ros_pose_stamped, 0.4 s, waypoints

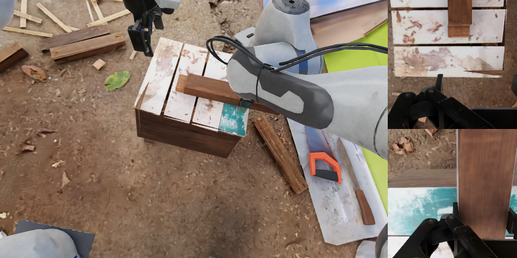R 542 -165 44, -6 -12 -99, -100 5 6, 55. L 545 118 182, -7 -29 -96, -100 6 6, 85. Camera 148 45 732, 34 -11 -93, 19 -97 18
right_pose: {position: {x: 0.5419, y: -0.1649, z: 0.0439}, orientation: {x: 0.690, y: -0.721, z: 0.022, w: 0.063}}
right_gripper: {position: 0.0548}
left_pose: {position: {x: 0.5453, y: 0.1183, z: 0.1824}, orientation: {x: 0.683, y: -0.715, z: 0.080, w: 0.125}}
left_gripper: {position: 0.0845}

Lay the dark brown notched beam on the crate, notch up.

right_gripper: {position: 0.0750}
left_pose: {position: {x: 0.5451, y: 0.1181, z: 0.1816}, orientation: {x: 0.683, y: -0.715, z: 0.080, w: 0.126}}
left_gripper: {position: 0.0848}
